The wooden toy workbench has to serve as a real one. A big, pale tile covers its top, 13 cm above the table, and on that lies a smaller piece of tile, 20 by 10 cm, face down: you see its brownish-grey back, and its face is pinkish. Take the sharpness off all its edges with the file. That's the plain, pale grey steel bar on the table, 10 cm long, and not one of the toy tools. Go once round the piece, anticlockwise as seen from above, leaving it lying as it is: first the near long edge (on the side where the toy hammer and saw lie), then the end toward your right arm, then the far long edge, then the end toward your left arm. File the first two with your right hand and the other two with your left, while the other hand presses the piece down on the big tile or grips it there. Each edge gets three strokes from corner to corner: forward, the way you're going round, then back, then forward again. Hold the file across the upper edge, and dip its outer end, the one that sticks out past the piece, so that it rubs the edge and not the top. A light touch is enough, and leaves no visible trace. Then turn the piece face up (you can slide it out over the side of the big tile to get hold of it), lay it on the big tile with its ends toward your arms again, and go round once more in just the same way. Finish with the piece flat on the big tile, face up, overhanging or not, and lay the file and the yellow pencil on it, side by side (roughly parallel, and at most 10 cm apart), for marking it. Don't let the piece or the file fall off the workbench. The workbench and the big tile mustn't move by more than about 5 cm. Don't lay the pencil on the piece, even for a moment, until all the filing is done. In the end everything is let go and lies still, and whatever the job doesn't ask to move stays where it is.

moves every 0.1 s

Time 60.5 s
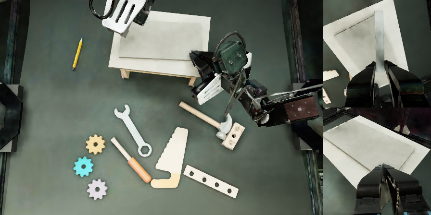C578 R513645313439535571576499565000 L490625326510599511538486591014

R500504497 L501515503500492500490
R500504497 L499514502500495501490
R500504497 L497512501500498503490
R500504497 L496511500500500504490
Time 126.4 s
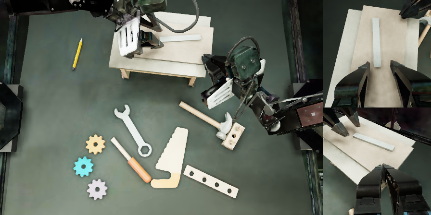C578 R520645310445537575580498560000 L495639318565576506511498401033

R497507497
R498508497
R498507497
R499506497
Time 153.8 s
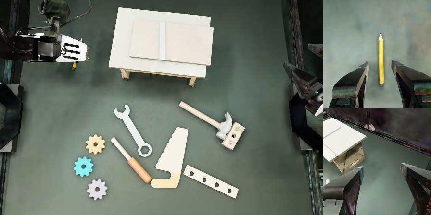C578 R565626304443535574579498561060 L436673325504592539599502486037

L503507501
L501507501
L501508500
L499509500
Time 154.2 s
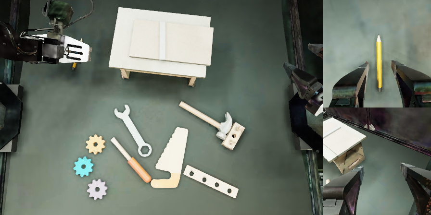C578 R565626304443535574579498561060 L437675325504592540599501486037

L499509500
L498509499
L497510498
L496510498
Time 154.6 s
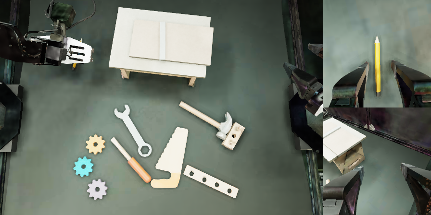C578 R565626304443535574579498561060 L438678326505591540599501486037

L496510498
L496510498
L495511498
L500500500500500500500
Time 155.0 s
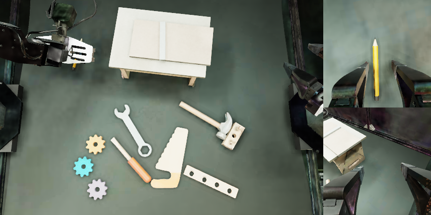C578 R565626304443535574579498561060 L439678327506591542599500486037

L500500500
L498502499
L498503499
L498502498
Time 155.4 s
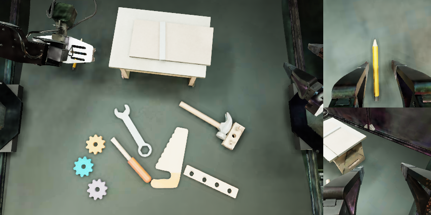C578 R565626304443535574579498561060 L439678327506591542599500486038

L498501499
L498501499500500500462
L498502498500500500462
L498502498500500500476
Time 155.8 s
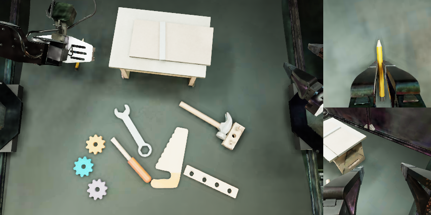C578 R565626304443535574579498561060 L439678327506591542599500486008

L498500497500501500493
L499500497500501501493
L499500497500501501493
L498488497
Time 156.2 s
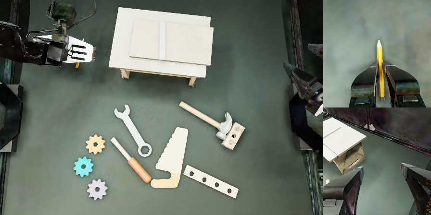C578 R565626304443535574579498561060 L439678327506591541599500486007

L497477497
L499479498
L502487499
L503494500
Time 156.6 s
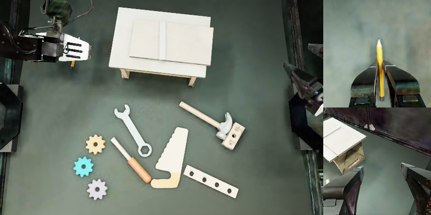C578 R565626304443535574579498561060 L437674326504591541599501487007

L504495500
L504496500
L503498500
hold
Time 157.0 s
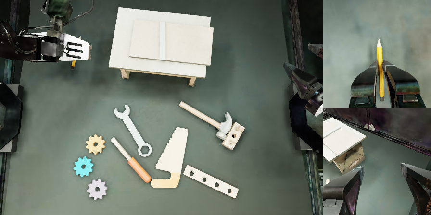C578 R565626304443535574579498561060 L438673326505591541599500486007

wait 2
L503478501503499495493
L506457500506499490493
L515447498507499490493
L521448497506499492493
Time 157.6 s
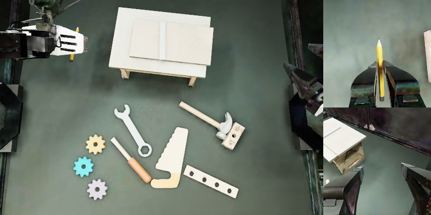C578 R565626304443535574579498561060 L441659327514587548599492487007

L528449497505498494493
L532450497503497495493
L534451496502496496493
L536452497501496496493
